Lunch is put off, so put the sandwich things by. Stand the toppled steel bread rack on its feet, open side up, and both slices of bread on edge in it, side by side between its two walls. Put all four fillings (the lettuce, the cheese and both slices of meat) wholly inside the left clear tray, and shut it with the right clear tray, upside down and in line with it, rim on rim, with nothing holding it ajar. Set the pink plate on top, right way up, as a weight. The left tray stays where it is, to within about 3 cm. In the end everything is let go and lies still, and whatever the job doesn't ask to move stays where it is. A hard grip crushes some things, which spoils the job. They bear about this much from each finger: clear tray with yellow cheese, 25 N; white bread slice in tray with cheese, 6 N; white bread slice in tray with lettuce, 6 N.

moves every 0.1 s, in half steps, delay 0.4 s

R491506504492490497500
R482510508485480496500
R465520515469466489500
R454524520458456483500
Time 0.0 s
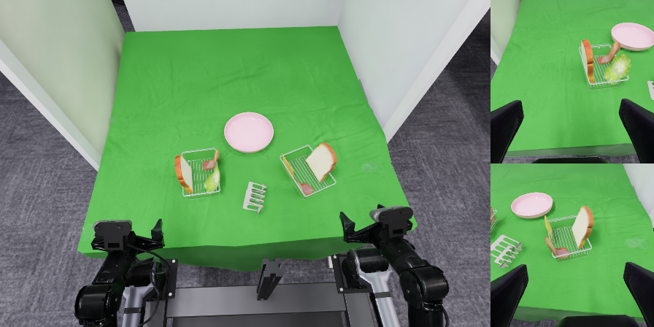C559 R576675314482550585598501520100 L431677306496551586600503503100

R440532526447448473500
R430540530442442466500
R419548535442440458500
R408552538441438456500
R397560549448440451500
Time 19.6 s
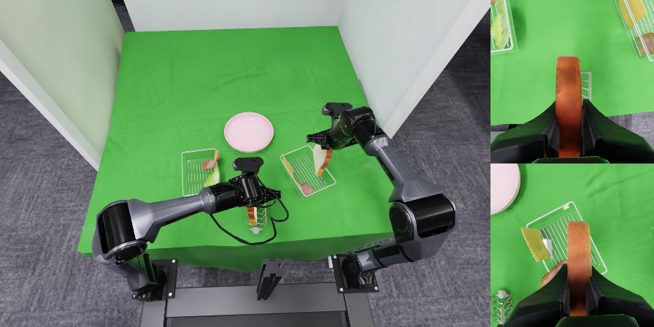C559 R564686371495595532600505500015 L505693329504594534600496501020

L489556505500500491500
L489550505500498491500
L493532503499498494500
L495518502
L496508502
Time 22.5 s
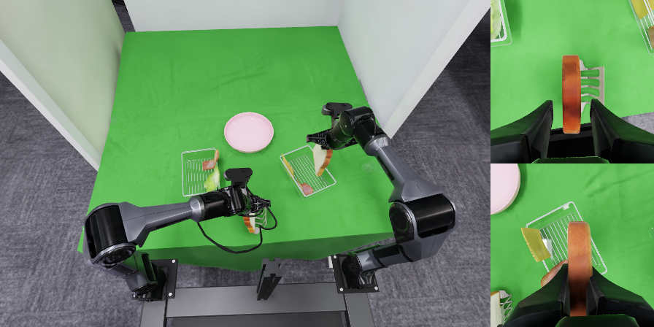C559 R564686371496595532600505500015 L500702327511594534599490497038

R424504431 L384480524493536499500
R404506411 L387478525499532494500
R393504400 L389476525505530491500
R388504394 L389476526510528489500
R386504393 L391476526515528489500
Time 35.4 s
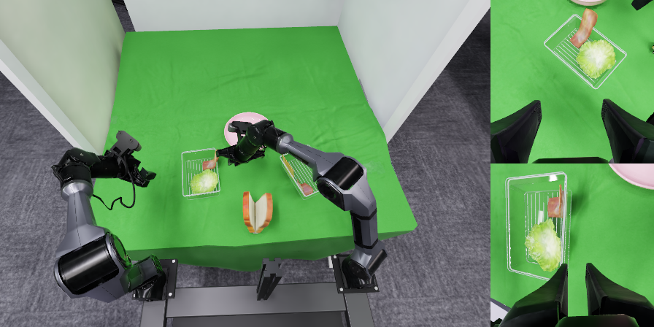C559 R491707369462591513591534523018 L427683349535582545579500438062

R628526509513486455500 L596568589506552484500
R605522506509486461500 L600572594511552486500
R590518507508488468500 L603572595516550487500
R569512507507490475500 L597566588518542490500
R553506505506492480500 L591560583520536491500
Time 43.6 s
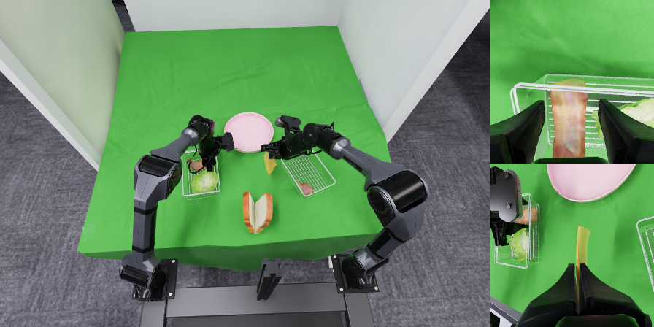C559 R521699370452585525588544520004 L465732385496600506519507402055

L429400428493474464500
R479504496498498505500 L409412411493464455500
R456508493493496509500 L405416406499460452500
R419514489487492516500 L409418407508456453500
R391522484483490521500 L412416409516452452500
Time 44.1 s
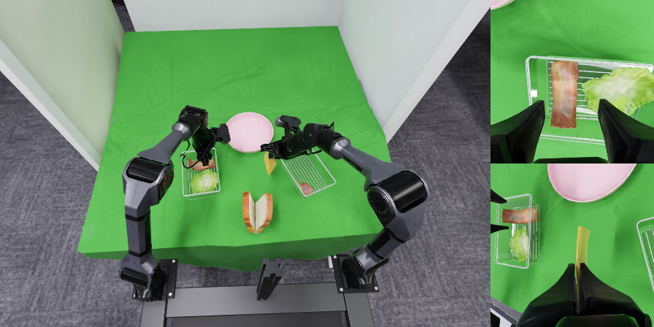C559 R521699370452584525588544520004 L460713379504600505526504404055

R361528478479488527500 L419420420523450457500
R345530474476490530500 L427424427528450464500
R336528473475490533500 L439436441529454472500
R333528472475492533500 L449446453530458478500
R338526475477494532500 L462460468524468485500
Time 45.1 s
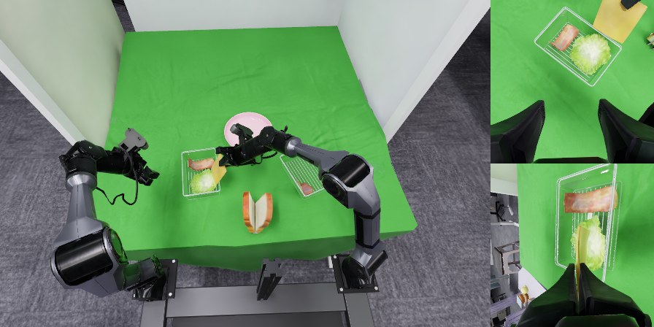C559 R475705365426568503567573515004 L429684349535585539575499434055

R482558495 L500500504
R492552497 L500500504
R496532495 L500500504
R499520492
R500512491
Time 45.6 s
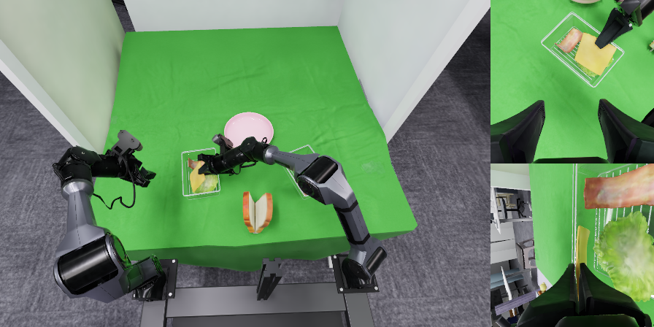C559 R458716363419558497558581509004 L427682348535583543578500437055

R500510489
R502512488
R502512488
R500510491
R500508491
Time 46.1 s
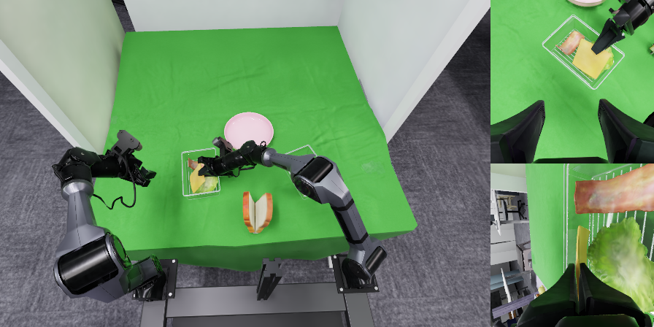C559 R458720364418558499557581510004 L427682349535582545579500438055

R499506494
R499506494
R500504496
hold
hold
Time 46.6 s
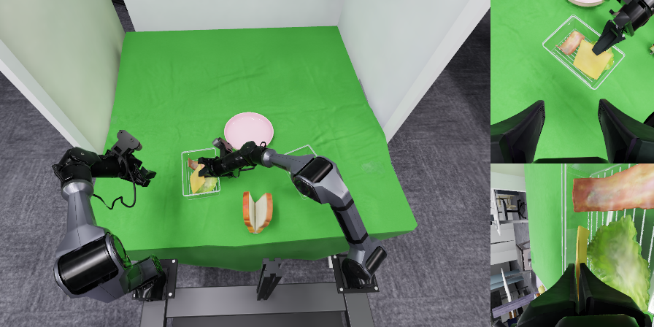C559 R458720363418558498557581510004 L427682349535582545579500438055

hold
hold
R497496497500500500514
R495492498500500500514
R495492498498500501509
R496492500
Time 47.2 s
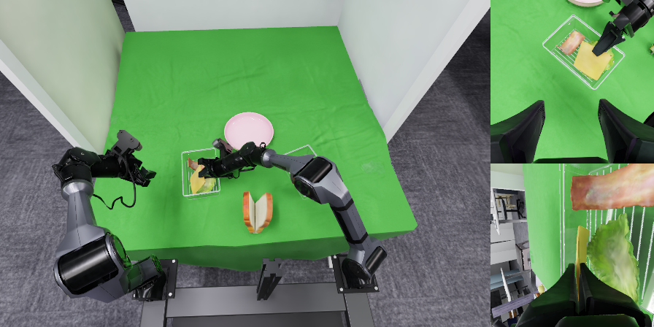C559 R458721363419558498558581510004 L427682349535582545579500438055

R512476503
R528462503
R559440505505500496500
R583422510506498493500
R621428513514496477500
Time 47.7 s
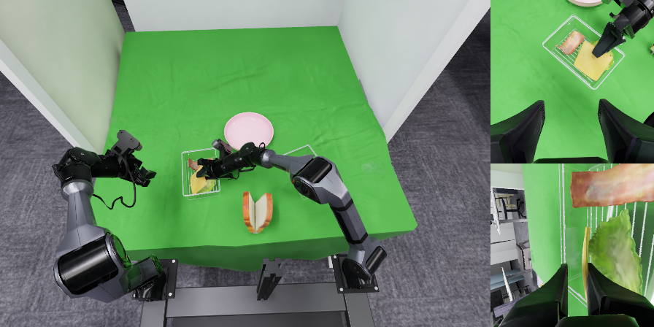C559 R457721362419558497558581508018 L427682349535582545579500438055

R649442511519492463500
R669462507525492448500
R676472504528492440500
R678482499530496433500
R679488496532496427500
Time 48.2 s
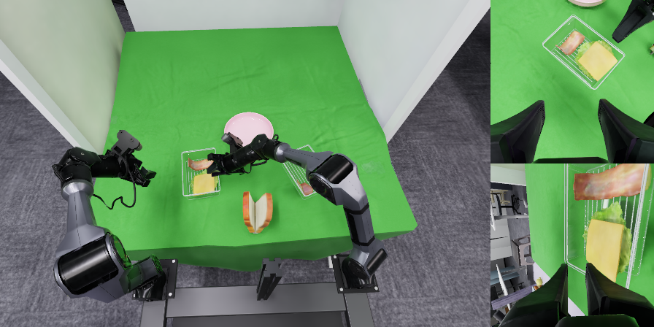C559 R471710361423564496563577512018 L427682349535582545579500438055

R678502488532496423500
R677512482531496421500
R665518478530494424500
R649518476530492428500
R625514482527490438500
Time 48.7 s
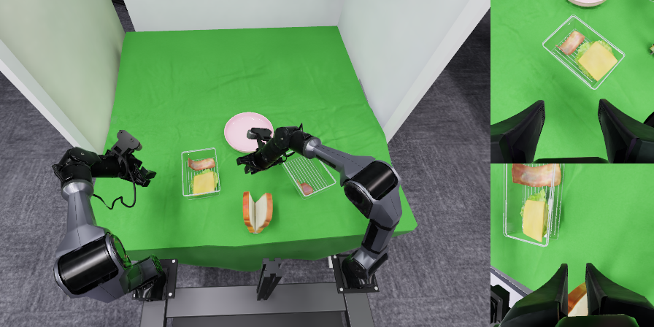C559 R506706358457590504587540529018 L427682349535582545579500438055

R605508487526490445500
R578502494522492460500
R558498499518494470500
R532496503513496484500
R514494507508498494500
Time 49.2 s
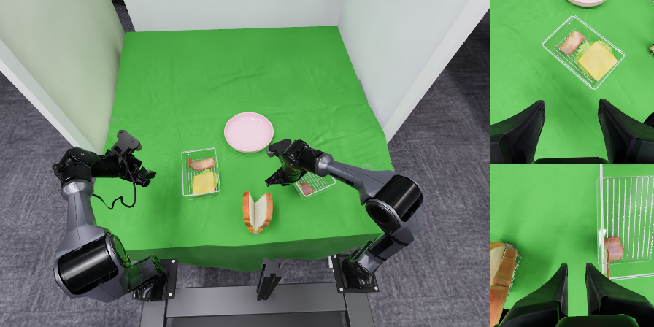C559 R537710352505598519591487539018 L427682349535582545579500438055

R503492507506500499500
R501490508
R501492508
R501492508
R501494506
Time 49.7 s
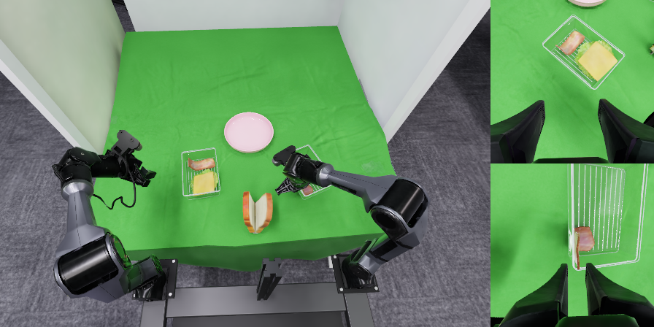C559 R546712350520594526586470542018 L427682349535582545579500438055

R500496504
hold
hold
hold
R502514505500500500508
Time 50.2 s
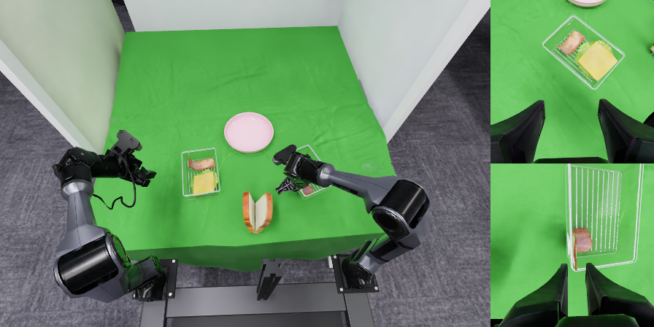C559 R546711351520594528586469541018 L427682349535582545579500438055

R504530509502500499508
R508544514501498497505
R508554518
R507550516
R506542515
R504528509
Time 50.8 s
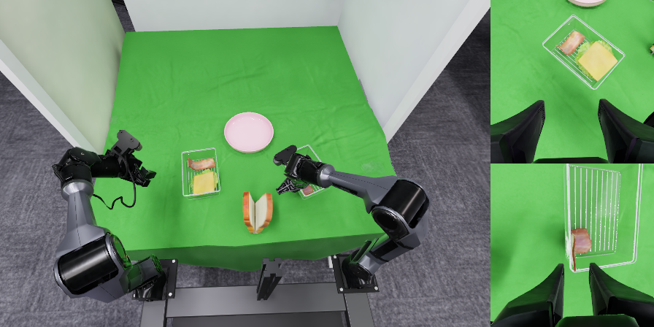C559 R547713351521593529585468541026 L427682349535582545579500438055

R502516505
R502510504
R503508501
R503508501
R503508501
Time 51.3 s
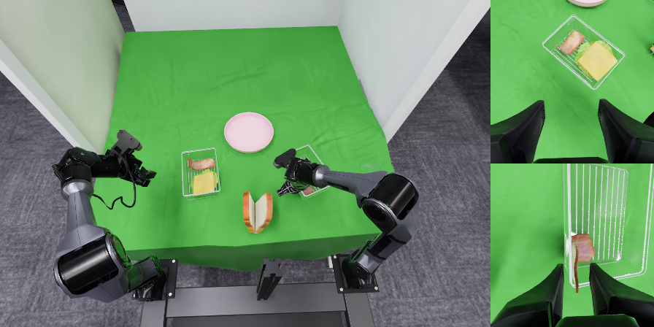C559 R548719353521593529585467542026 L427682349535582545579500438055

R501508502
R500506500
hold
hold
hold
hold
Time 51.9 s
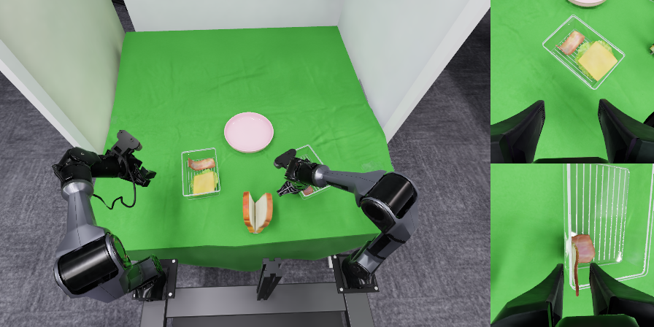C559 R548720354521593529585468542026 L427682349535582545579500438055

R500500500500500500480
R500500500500500500480
R500500500500500500490
hold
hold
hold
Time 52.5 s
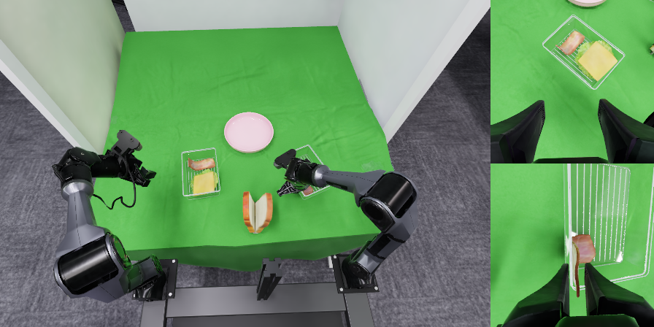C559 R548721354521593529585468542004 L427682349535582545579500438055

R501478502
R503458501
R503422501
R504392500
R475390507505484502500
R444398516510466502500
R398434527519444503500
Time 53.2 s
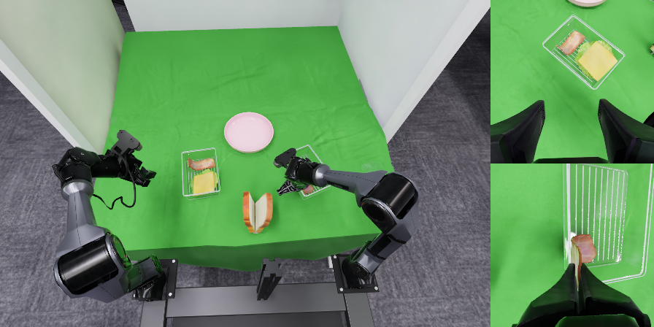C559 R548718354521593530585468542003 L427682349535582545579500438055

R364460533524430505500
R345478539528424505500
R333486547531422506500
R329488544531424502500
R330490539530424498500
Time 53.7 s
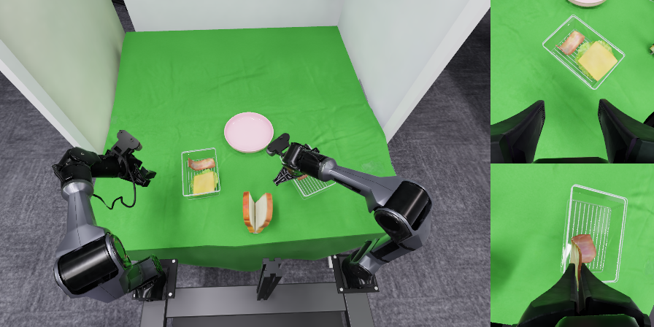C559 R539701358513591539576465555003 L427682349535582545579500438055

R328496531527426492500
R330500526526426489500
R329506518525428483500
R329508513526428480500
R337508508528434479500
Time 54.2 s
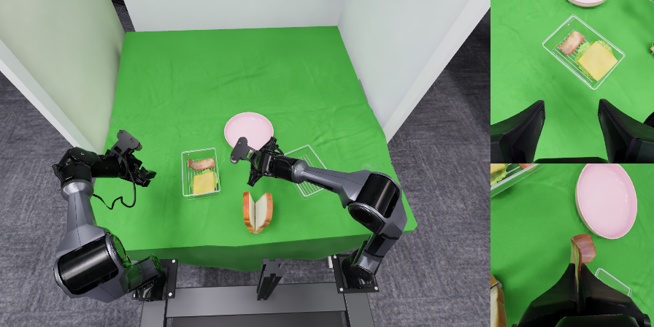C559 R504701368486582556537452580003 L427682349535582545579500438055

R346508506530438483500
R374520502525452487500
R400532502521462493500
R436540499514476496500
R461542500509484500500
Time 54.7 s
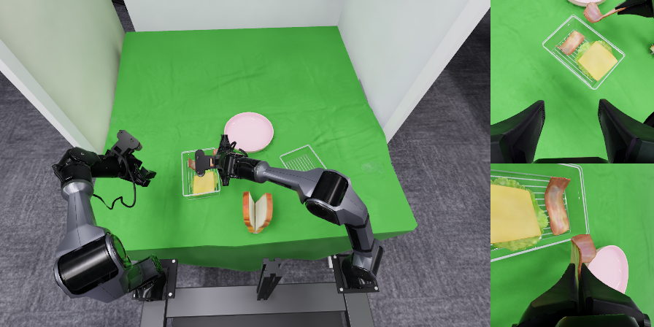C559 R475707372472577558495439579003 L427682349535582545579500438055

R475534498505492502500
R481526497504496505500
R487512495
R491504493
R492502492
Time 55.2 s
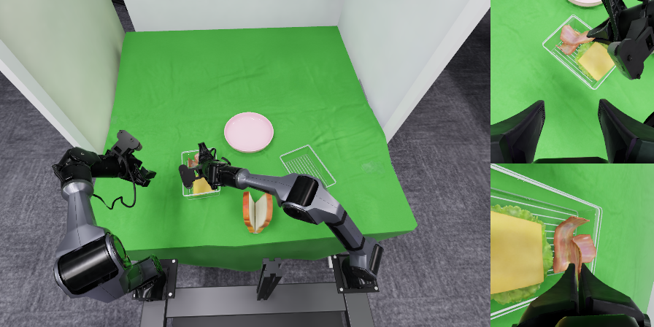C559 R461718373465573558475433570003 L427682349535582545579500438055

R494500492
R494500492
R495500493
R495500493
R495500493
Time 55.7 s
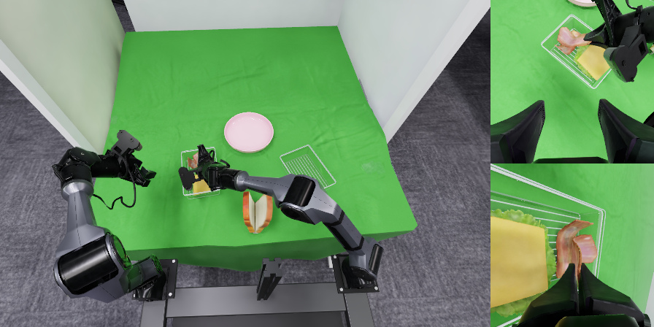C559 R459720373463572559476431568003 L427682349535582545579500438055

R496500495
R497498497
R499496503
R502494504
R502494504
R502496504
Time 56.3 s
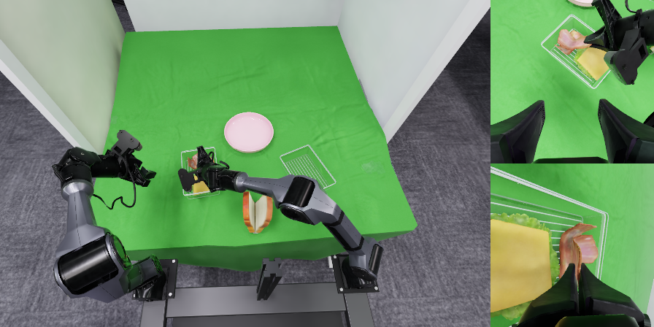C559 R459720372463572559475431568003 L427682349535582545579500438055

R502496504
R502496504
R502496504
R501496502
R501496502
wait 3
R500496504500500500515 L500500500500500500472
R497494508500500500515 L500500500500500500472
R498494505500500500509 L500500500500500500483
R502500504
R513490494
R520474485
R536444473497502499500
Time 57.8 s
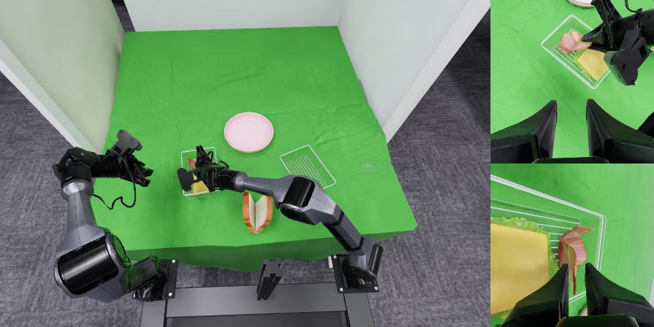C559 R458719372461571558476431568017 L427682349535582545579500438028

R552422469497504503500
R582418493493516518500
R607422521489526535500
R623430547484536548500 L520502502493502499500
R634430566484540557500 L543504503488502497500
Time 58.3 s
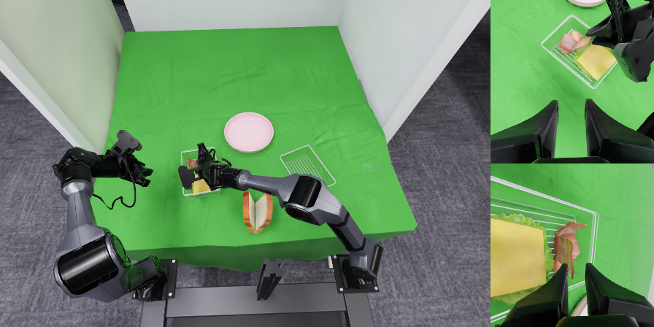C559 R461713371461571558477431569018 L427682349535582545579500438026

R634432566484540559500 L579508505477504497500
R631436561483540562500 L601512506469504498500
R634448557481540563500 L624516509462500503500
R637456554480540563500 L640518511460498509500
R641468552480542563500 L649518511463492514500
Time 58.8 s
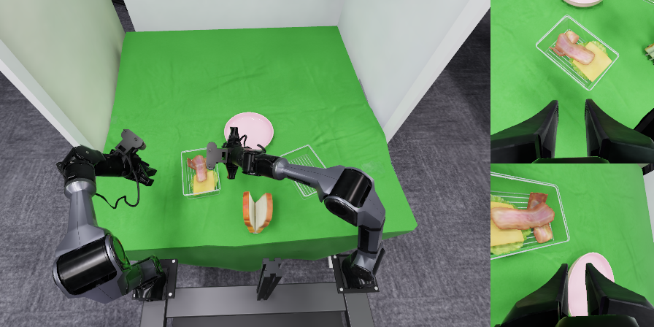C559 R483696376455565562512436576018 L432683349537583541578496437026

R639474548479542562500 L652518512468486516500
R641478548478544564500 L653518512476478519500
R643478549477544567500 L653518512483472521500
R645478548479540566500 L654516513491464519500
R644480546481538567500 L652516514496458517500
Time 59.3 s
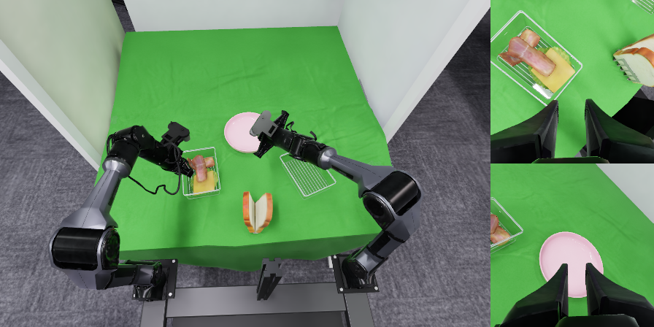C559 R513684389451552570560461570018 L460685350534592519577484438026

R642480545481536567500 L652518514503452512500
R642480545484534568500 L651520515508446508500
R632482543486528563500 L648530518512440503500
R621486541488524558500 L646540524515434500500
R598490536490518548500 L634562531516428497500
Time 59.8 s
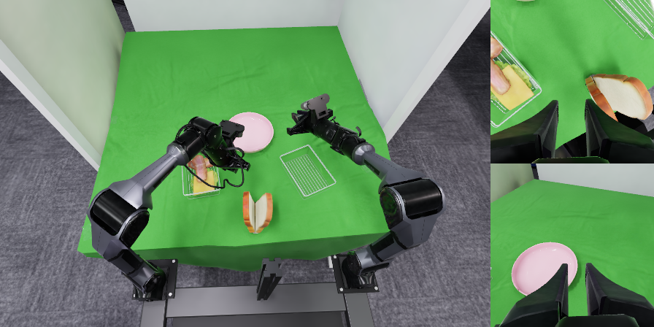C559 R544678401455540580588506546018 L494689352520597515589488457026

R583492531492512541500 L624578533517426495500
R560498522494506531500 L601590537518430492500
R544500516495504524500 L586592537518436490500
R521506508497500512500 L567578534518446490500
R508508503498498505500 L557564532517456488500
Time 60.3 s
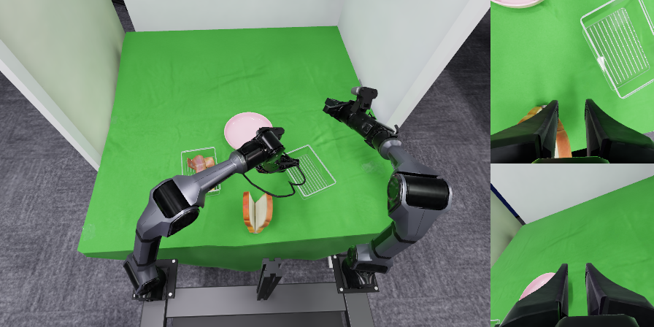C559 R571673411460528587585546524018 L525698356510595528600491497026

R500510500 L541544524516466491500
R498510501 L532532519514474492500
R498510501 L518516512509484496500
R498512501 L508504508506492499500
R498510501 L500496504
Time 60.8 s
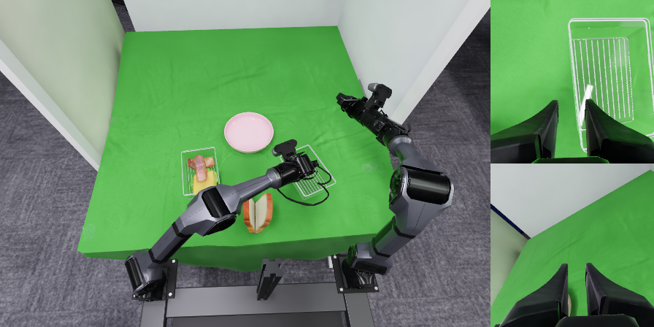C559 R579671413460524589580557520018 L541717362502592540592483534026

R500506500 L497494503
L499494503
L499496503
L499496503
hold
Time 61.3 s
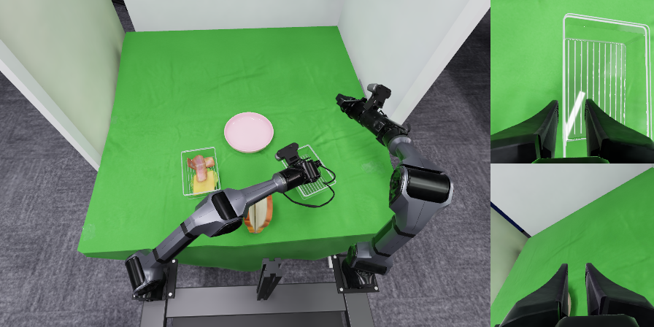C559 R579673413459525588579557521018 L545720363502590543588478542026

hold
hold
hold
L499516503
L495534504
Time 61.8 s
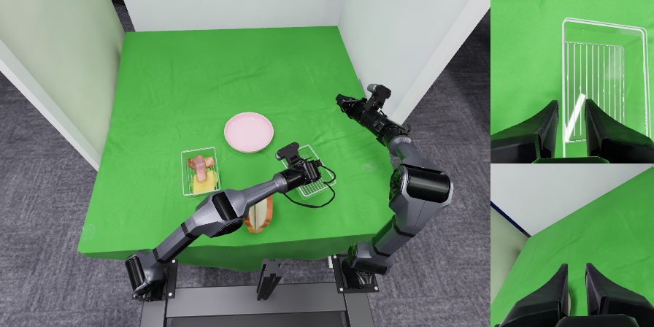C559 R579673413459525588579557521018 L544719364501589545589479541026

L491550510
L495556518
L498548520
L499540522
L497526519
L497514512
L500504509
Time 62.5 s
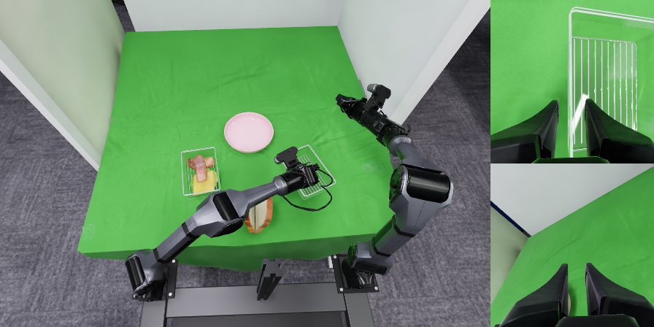C559 R579673413459525588579557521018 L544726364499590544589480541026

L503498507
L501500506
L501500506
L501500506
L498500505
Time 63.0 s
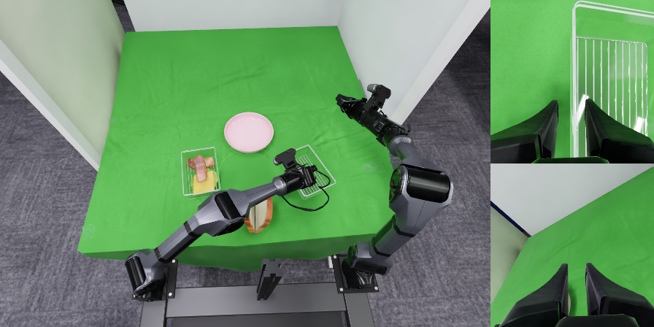C559 R579673413459525588579557521018 L543731365499590544589481541026

hold
hold
hold
hold
hold
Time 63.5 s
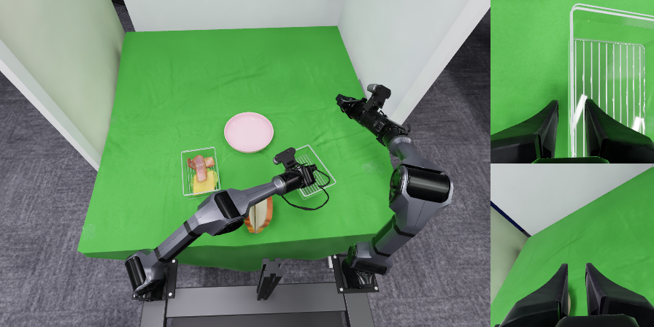C559 R579673413459525588579557521018 L543731366500589545589479541026

R500500500500500500540 L502498499498502501479
R500500500500500500540 L502498499498502501479
R500500500500500500540 L502498499498500501491
R500500500500500500525
R500500500500500500512
hold
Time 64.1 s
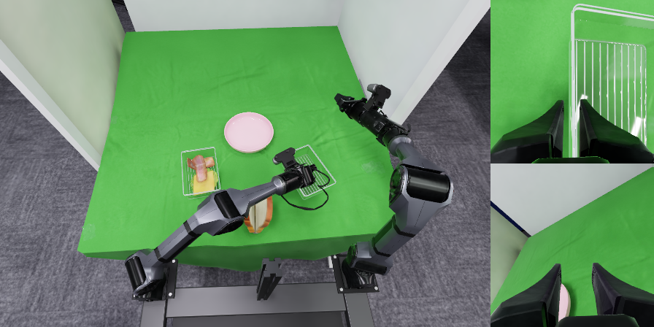C559 R579673413459525588579557521041 L543731367500589545589480541010

hold
hold
hold
L499478498
L497456499
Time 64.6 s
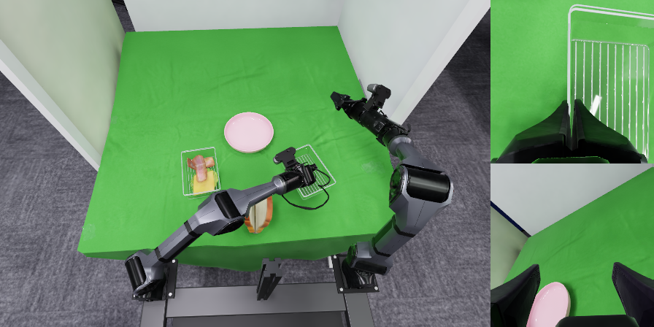C559 R579673413459525588579557521075 L543731367500590544589480541004

L489420509509508500500
L480388520518514501500
L457394547532528499500
L438416573546540500500
R482506493497494503500 L423442595552552495500
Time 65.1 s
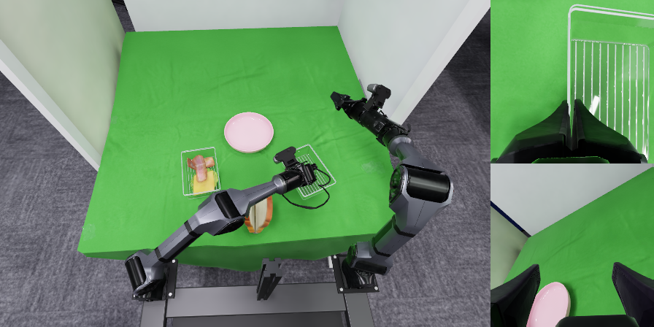C559 R579673413459525588579557521075 L543729366499590543589481541004

R465512485495490504500 L417452604554560489500
R434522470489480509500 L416450602548564479500
R411532456485472511500 L419444599543568473500
R381538443480460513500 L420440592536568467500
R366540434478454514500 L422442586533570466500
